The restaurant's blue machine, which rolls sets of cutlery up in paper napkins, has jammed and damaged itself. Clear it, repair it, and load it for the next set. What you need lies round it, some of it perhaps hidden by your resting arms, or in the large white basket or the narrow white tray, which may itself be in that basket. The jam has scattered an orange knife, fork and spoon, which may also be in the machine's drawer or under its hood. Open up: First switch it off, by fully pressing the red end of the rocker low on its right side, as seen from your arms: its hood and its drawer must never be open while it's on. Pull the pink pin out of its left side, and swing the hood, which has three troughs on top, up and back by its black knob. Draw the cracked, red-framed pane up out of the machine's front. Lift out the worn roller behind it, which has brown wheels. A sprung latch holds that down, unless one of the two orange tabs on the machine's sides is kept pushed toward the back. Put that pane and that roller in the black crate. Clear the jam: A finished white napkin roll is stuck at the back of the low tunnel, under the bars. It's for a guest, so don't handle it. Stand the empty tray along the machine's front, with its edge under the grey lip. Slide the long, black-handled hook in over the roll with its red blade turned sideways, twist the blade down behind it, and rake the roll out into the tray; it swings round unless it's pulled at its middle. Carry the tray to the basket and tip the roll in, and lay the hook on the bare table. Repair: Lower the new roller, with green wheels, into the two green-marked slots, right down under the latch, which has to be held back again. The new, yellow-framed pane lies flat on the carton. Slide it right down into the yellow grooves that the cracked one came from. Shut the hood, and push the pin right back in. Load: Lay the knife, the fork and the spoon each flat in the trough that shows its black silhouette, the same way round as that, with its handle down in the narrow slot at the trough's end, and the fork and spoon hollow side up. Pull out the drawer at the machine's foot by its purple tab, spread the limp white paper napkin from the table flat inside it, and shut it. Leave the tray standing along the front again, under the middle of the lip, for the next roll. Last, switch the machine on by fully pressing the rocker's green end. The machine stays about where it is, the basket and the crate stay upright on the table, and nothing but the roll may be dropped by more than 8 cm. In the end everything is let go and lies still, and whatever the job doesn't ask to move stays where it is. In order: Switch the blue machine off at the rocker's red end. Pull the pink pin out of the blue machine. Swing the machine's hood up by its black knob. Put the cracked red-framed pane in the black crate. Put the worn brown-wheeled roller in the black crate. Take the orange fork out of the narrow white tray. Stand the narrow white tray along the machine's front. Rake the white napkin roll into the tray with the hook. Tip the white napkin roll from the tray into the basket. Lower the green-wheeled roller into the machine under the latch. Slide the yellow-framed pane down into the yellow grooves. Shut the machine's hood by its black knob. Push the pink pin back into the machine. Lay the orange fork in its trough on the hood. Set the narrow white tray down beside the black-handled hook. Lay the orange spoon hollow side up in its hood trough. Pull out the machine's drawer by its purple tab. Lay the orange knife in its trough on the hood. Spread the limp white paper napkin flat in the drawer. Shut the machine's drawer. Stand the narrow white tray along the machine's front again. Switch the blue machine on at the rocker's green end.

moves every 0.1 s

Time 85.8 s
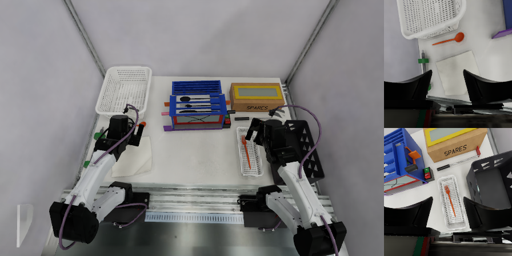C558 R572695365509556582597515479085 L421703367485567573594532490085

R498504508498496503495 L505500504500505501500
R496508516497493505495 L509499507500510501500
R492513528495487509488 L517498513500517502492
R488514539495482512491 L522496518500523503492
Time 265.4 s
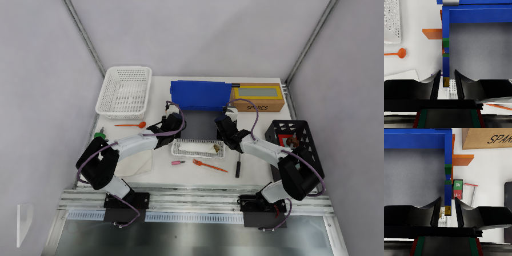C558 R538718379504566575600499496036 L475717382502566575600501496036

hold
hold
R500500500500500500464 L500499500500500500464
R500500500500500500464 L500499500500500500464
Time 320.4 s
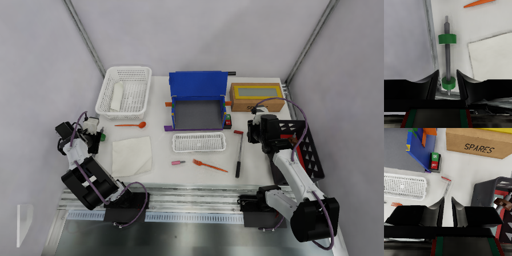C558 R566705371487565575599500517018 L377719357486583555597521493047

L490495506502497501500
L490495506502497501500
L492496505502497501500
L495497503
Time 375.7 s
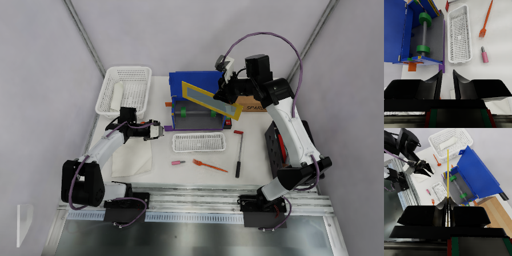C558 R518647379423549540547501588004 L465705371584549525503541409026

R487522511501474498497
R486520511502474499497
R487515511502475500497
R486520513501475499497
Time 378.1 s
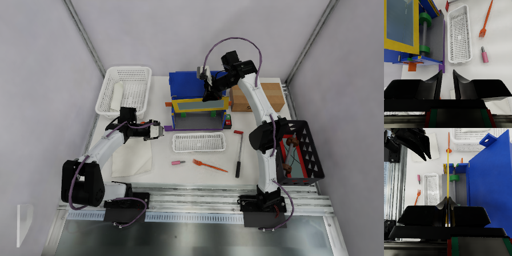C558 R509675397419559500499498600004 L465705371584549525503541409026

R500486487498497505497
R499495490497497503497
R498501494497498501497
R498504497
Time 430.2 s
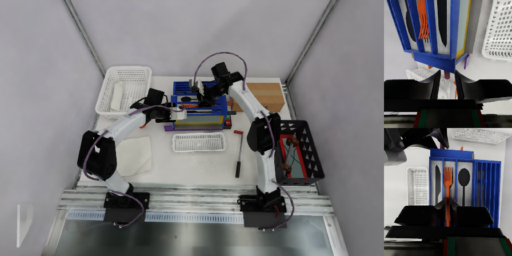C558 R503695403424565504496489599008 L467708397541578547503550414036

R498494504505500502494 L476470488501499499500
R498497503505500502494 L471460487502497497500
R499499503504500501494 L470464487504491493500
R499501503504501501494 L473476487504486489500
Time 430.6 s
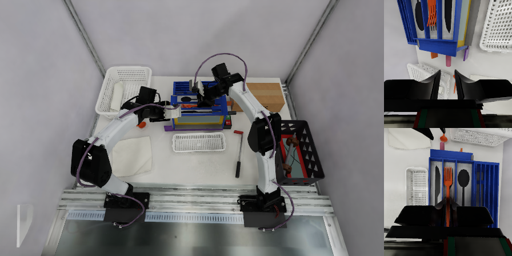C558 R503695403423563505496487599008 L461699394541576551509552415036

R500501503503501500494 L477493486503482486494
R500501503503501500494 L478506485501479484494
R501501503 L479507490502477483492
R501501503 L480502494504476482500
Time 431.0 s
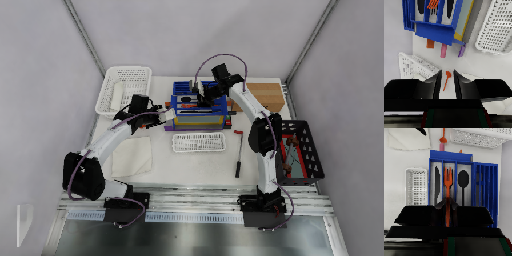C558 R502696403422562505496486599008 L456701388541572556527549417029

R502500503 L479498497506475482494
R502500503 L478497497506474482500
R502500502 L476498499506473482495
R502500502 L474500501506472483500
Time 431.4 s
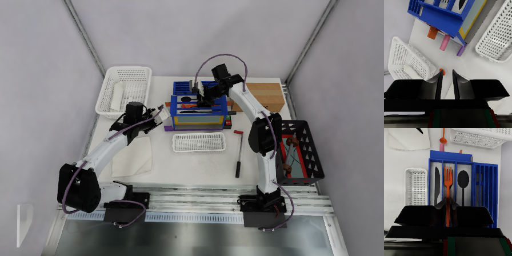C558 R502696403422562505496486599008 L452703384540564566554542427022

R502500502 L472503504505472483494
R502500502 L472505505505472483500
R502500502 L471507508505472483494
R502500502 L470509510506472484500
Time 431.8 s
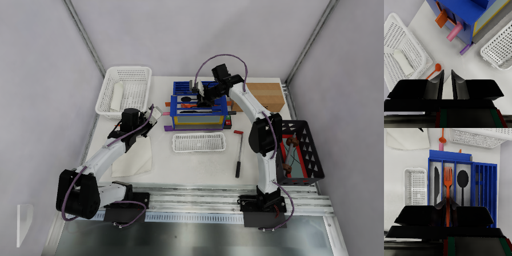C558 R503696403422562506496485599008 L446708383533559574574533442016

R501501501 L469510514506471484494
L468511516506471484500
L467513519505471484495
L466516519505471484500
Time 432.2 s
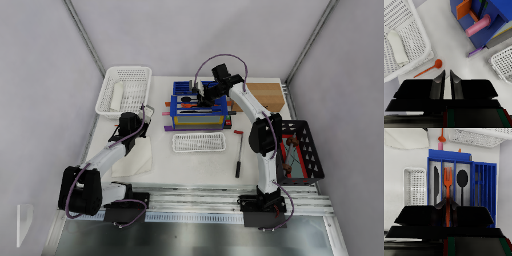C558 R503695404422563507496485599008 L440714386522554581590521462009

L474510515505478489500
L475507513505480490500
L477504513506481491500
L474507513505481491500
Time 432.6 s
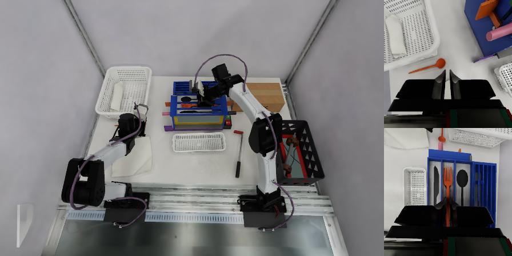C558 R503696404422563507496485599008 L435718389514552584597511477008

L478507508504484494500
L479505507504486495493
L481502506504487495493
L480503506504487496500
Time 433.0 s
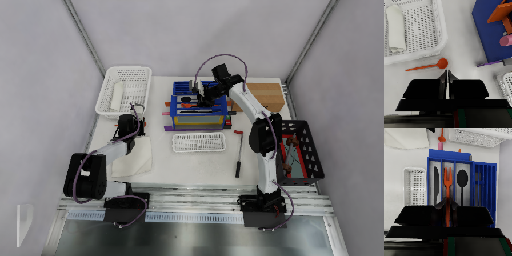C558 R503696404422563507496485599008 L433720391510551586599505486000

L480506505503487496500
L480506504502488497500
L480506504502488497500
L481504504503489497500
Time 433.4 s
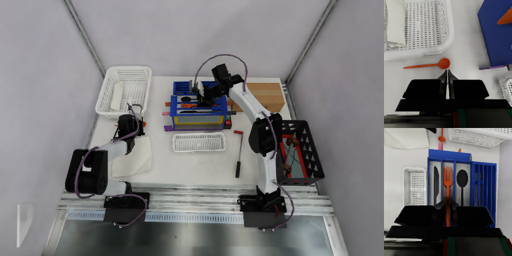C558 R503696404422563507496485599008 L431723392507551586600500492000

L483502503503490498500
L485500501503492500500
L486499500503493501500
L486500500502494501500
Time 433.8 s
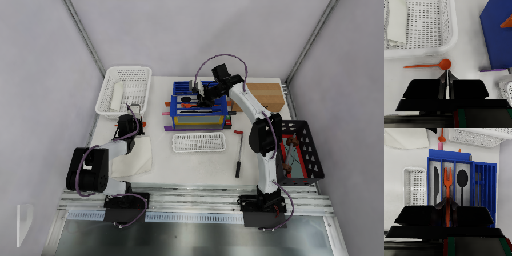C558 R503696404422563507496485599008 L430723393505550586600499495000

L487500499502494501500
L488500500502495501500
L492499500501497501500
L496498501
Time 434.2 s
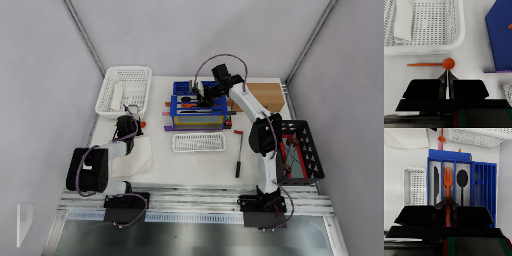C558 R503696404422563507496485599008 L427724392501549587600499499000

L499498501
hold
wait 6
R500500500500500500514 L501502503
R500500500500500500511 L501506506
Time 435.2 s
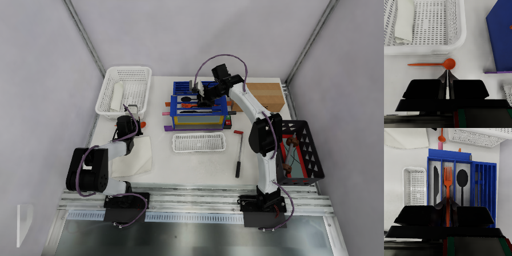C558 R503696404423563508497484599013 L427724393500549587600500500000

R500500500500500500509 L501512510
L502517514
R500495498 L502515515
R500491498 L502510517504500500500
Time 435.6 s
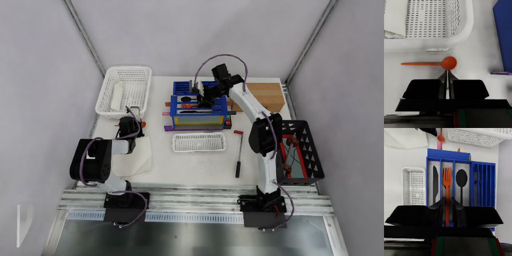C558 R503696404423563508497484599018 L427730393500553585600500500000

R500486498 L502504517505500500500
R500480498 L502502516506500500500
R503471492 L502502514505500500500
R506466486 L502503512505500500500
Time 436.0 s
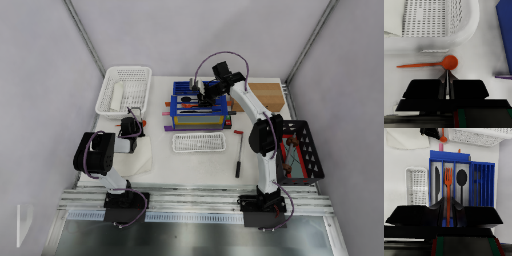C558 R504693403424564507497486599018 L427734396500552586600500500000

R507469473500499501500 L502503510504500500500
R507466461500499500500 L502503509504500500500
R505466457 L502505506
R500479455502499502506 L502505500
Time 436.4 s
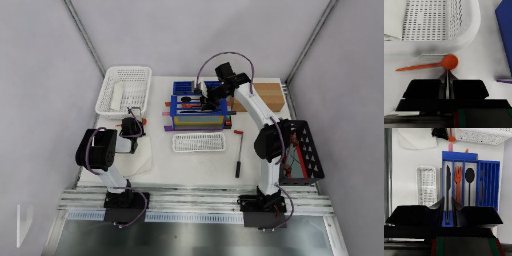C558 R507687392425566506497488599018 L427735398500548588600500500000

R498496457501500502506 L502505493
R498509460 L501506488
R496514469502501504500 L501506484
R494514476504501505500 L502506481
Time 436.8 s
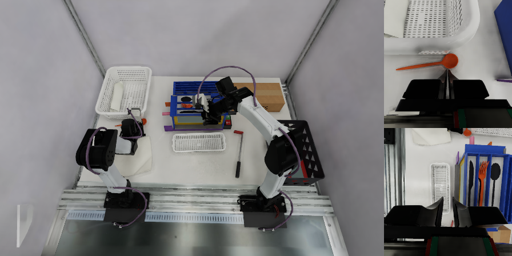C558 R510694376428569502496493600023 L427735397500546589600500501000

R492515479505501506500 L502506479
R490504491507500506500 L502506483497501500500
R489505491507500505500 L502506483497501500500
R488508491507500504500 L503506483497501500500
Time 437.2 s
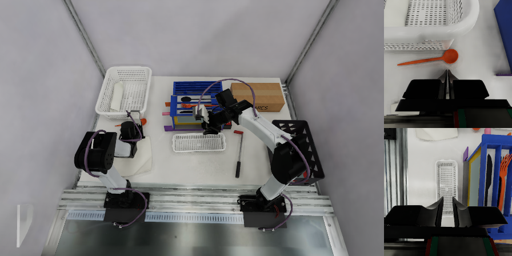C558 R510701368428569502496493600023 L427735393499547589600500501000

R490517482505501502500 L502506480
R490510487504501502500 L502506483
R488509490505501502506 L503506483
R488510491506502502506 L503506483
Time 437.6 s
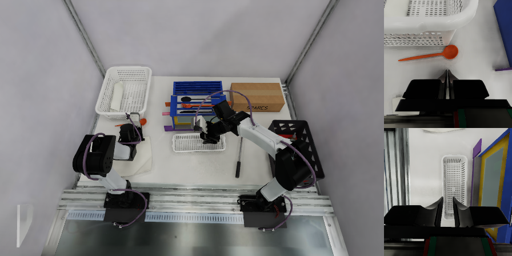C558 R509709361430571502496494600026 L427735390499547588600500501000

R488519483505501500505 L503506480
R489511488504501501500 L503506484
R489499501505502503500 L503506482
R490489511506502505500 L504506479
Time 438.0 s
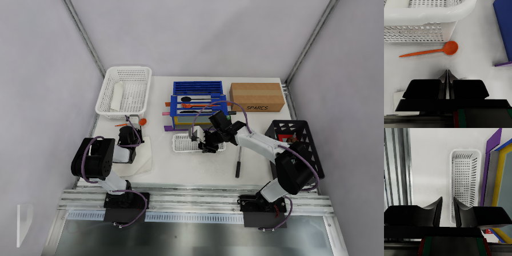C558 R509716354433574502496494600029 L427735387499547588600500501000

R490487511505501505500 L504501481
R492488509504501505500 L504495487
R492488507504500505500 L503488495497499500514
R493489507503500504500 L502486497497497499505
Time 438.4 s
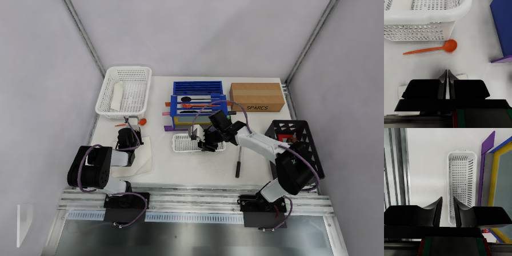C558 R508715356432573504497491600029 L427731384499546589600500501005

R494491505503500503500 L501487499496490498506
R496494503 L499488501496483497500
R496495502 L497492500496477496506
R497495501 L493494499496473496505
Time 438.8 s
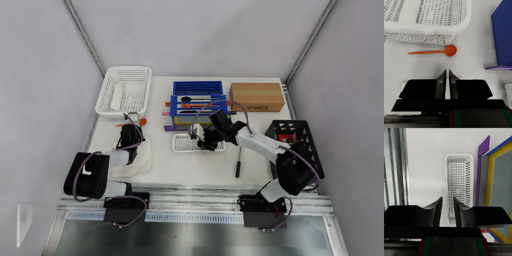C558 R507714357431572506498490599029 L428727385491546588599498511004

R498496501 L490493498496470496506
R498497501 L488491499497469497500
R498497501 L488490499498468497506
R499498500 L487492497497468497500
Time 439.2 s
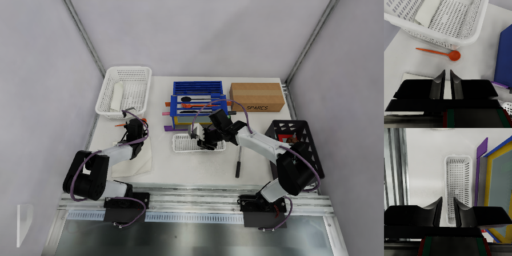C558 R507713357430571506498489599029 L427722387471547583593494535010

L486497494495468497506
L484501493494469497500
L482505491493469497506
L481508490492469497500
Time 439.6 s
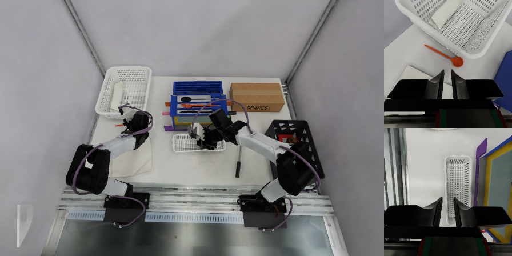C558 R507713357430571506498489599029 L424719389450551570577489562018

L480511490491470497507
L480512490491471497505
L482511487492478499500
L481511486492480499505
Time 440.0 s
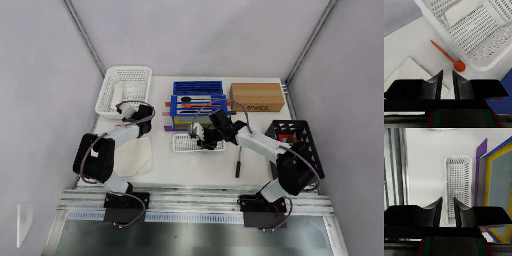C558 R507713357430571506498489599029 L422720390440557556561488579024

L481509486492482500505
L482507490492482500500
L485506490493486501500
L485507488492486501500
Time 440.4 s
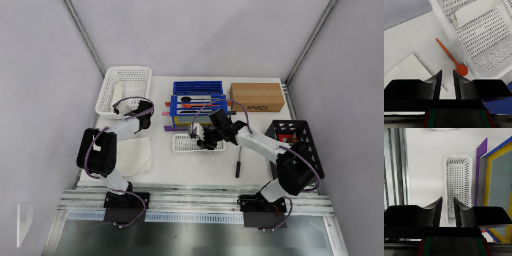C558 R507713357430571506498489599029 L419721390435561545549488586028

L484507487492486501500
L484506490492485501500
L486505489493489502500
L490504487494493503500
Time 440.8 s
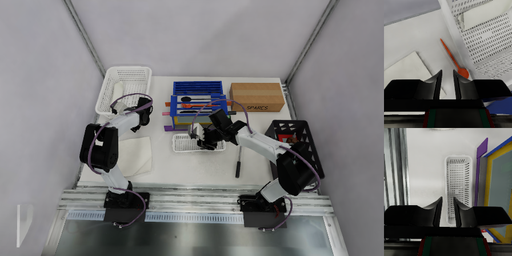C558 R507713357430572506498489599029 L417722391433564537539489591028

L492503487494496504500
L493502489494497504500
L493502490495497504500
L493502491495498504500
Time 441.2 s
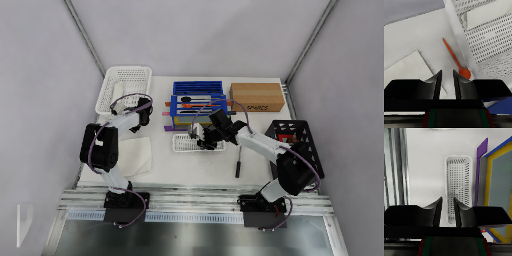C558 R507713357430572506498489599029 L416723389432565534537490592028

L494502492496498504500
L495501494497499503500
L496500497498499502500
L498499499
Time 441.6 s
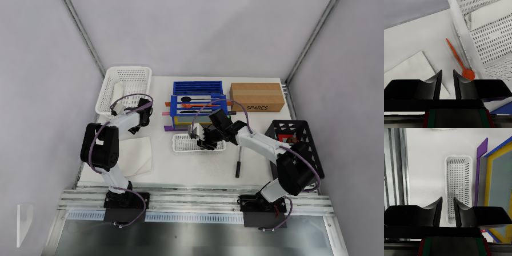C558 R507713357430572506498489599029 L415723388430564531536494593028

hold
hold
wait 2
R499507499500499500500 L509497496501502501505
R499515498 L517494492502505503505
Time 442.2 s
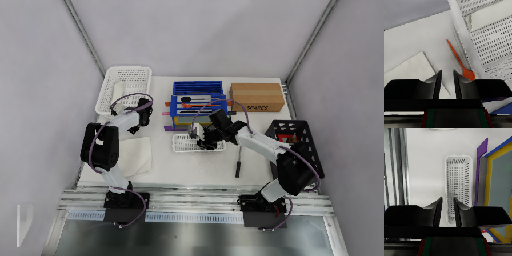C558 R507713357430571506498489599029 L415723387429563531536494593030

R499522497500498500500 L523497498503511507509
R500530496499497500500 L527501503505517510506
R503536495498497499500 L525504509507520513510
R504538495498498499500 L524503515509522514506
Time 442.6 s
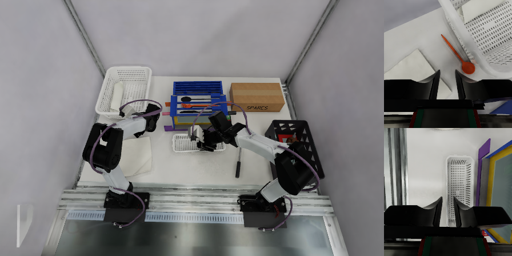C558 R506715357429570506496488599029 L421725387429558540547497588039

R504537497 L524499522511523514509
R503534499 L524496524511522512506
R502527500 L519494520510517509500
R502526501 L518494518509515508505
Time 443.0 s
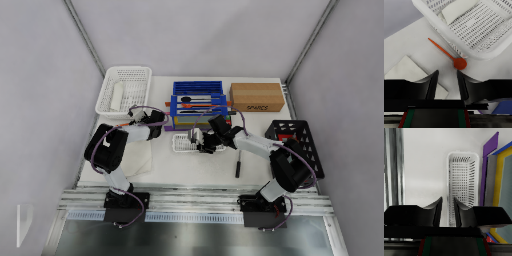C558 R506721356429570505496489599029 L426727391432546557564498577048

R503526499 L516497514507514508500
R504527499 L516501511505513508500
R505526497498500497500 L515502509504512507500
R505522497498500497500 L515501509504511506500
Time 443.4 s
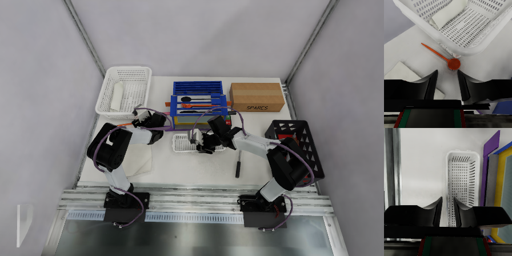C558 R505723357428570505496488599029 L429727395436539566571499570052

R506519497498500497500 L514501507504511505500
R506519496498500497500 L514501506504511505500
R506519496498499497500 L513501505504510504500
R506519496498500497500 L512500504503508503500
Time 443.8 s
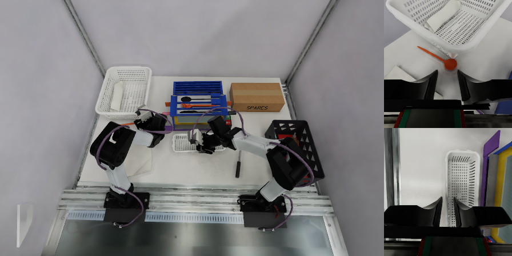C558 R505725357428570505495488599029 L431728397439534572576502565052

R506518496498500497500 L510499502503507501500
R504512498 L509500500502506500500
R502504501 L508501499501505500500
R500499502 L508501498500505500500
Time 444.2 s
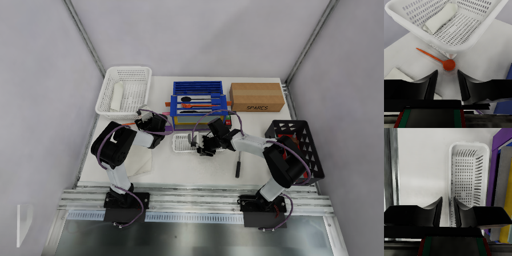C558 R506728356430571503495490599029 L432727398440532573578502563052

R501499502 L507501499500504500500
L505501499500503499500
L503501501
L503500501
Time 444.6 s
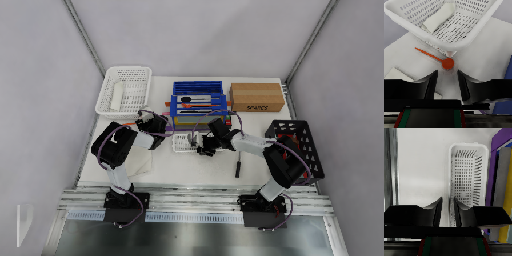C558 R506728356430571504495490599029 L433727397442532575579502561052

L502500501
hold
hold
hold
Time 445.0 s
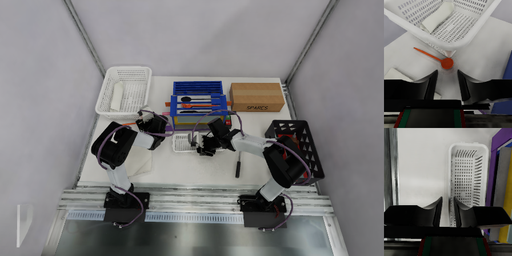C558 R506728356430571503495490599029 L434728398443532575580501560052

hold
R500499500500500500471 L499503501
R500499500500500500471 L498506502
R500485498500500500483 L496512503
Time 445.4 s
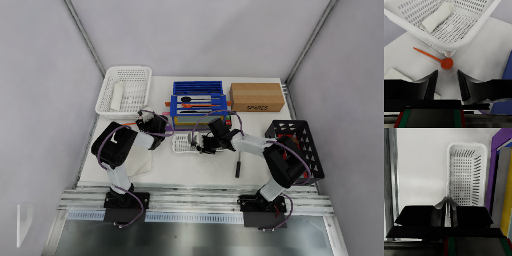C558 R506728356430571504495490599007 L434728398443532576580501560052

R501470495500500500494 L494518504
R502457490500503500494 L491519505
R501445489501507501494 L489515508
R502450485502515503494 L487508511
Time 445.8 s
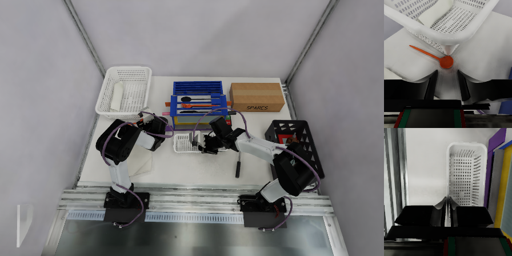C558 R508720353431572506497489599007 L433733399443533576580501560052

R505462480501522502494 L488504512
R510476476499528502494 L489503513
R515488474497531500494 L490502514
R515491478497534501494 L490501516
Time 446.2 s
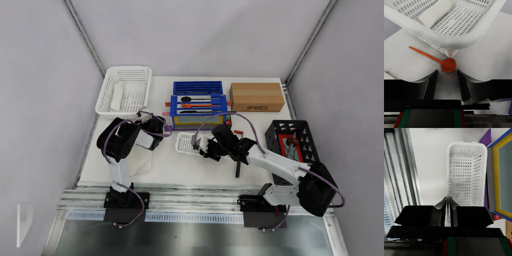C558 R511711343432571521516486598007 L430734401443533575580502560052

R515488482498535502494 L491500518
R516487482499536502494 L493499515
R517487482499537502494 L495500512
R519489482499538502494 L497499508
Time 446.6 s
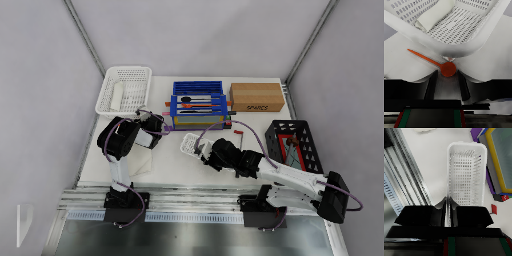C558 R513708336438569536538486592007 L429734403443533576580501560052

R522490484499539501494 L497499508
R525491487500540501494 L497500507
R526490489501540501494 L497500507
R526485493504541503494 L497500506
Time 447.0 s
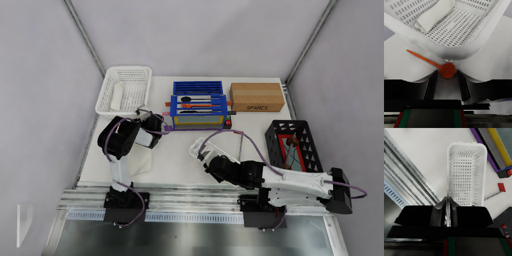C558 R519708326454572552563486576007 L428734404443532576580501560052

R525479496506541505494 L498499504
R527478499507541506494 L499499502
R530481502508540505494
R534484505509539504494
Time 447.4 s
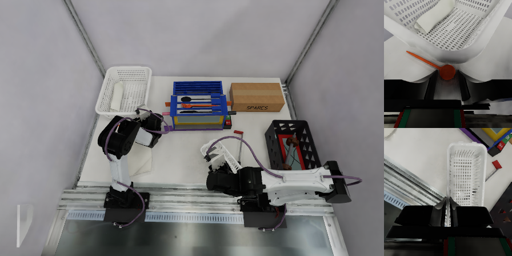C558 R525705322471570565584486553007 L428734405443532576580501560052

R536485508511538504494
R540486512512538504494
R542486516513536504494
R545489525511532503494
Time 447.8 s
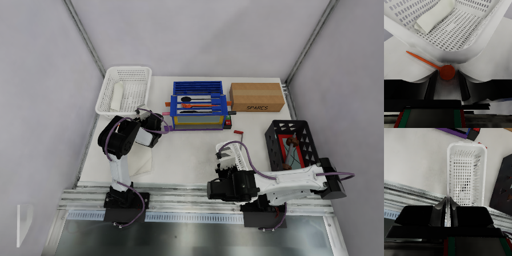C558 R533705322490567574597490522007 L428734405443532576580501560052

R550492531509528500494
R551495533508523497494
R551501536506516493494
R549507536503508489494
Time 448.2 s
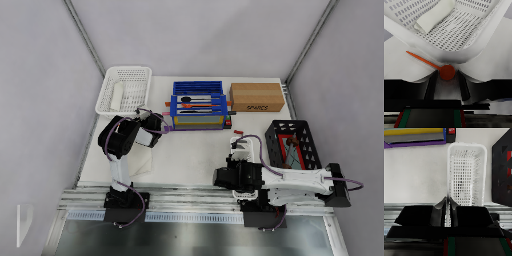C558 R541704330502565576600500498007 L428734405443532576580501560052

R548510539500503486494
R535506526499497485494
R529508524496493484494
R527512524494491484494
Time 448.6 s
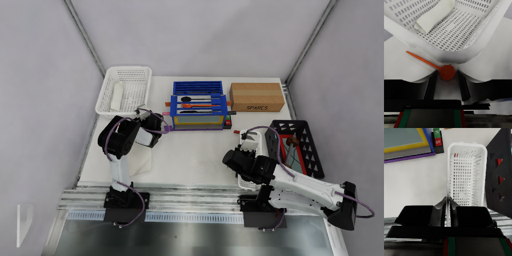C558 R552706342509564577599500488007 L428734405443532576580501560052

R531515528493493486494
R529516530492493488494
R520512531494491493494
R511512532496492497494
